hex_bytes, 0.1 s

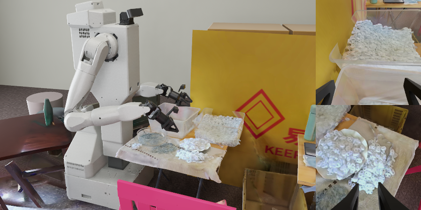R 105 731 1589, 74 66 9, 9 3 -100, 25. L 221 721 2016, 88 37 -30, -33 1 -95, 89. Camera 902, 0 34 94, 100 0 0

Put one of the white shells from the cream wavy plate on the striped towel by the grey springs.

8077E38258387CF7DDB97800800800800800800026
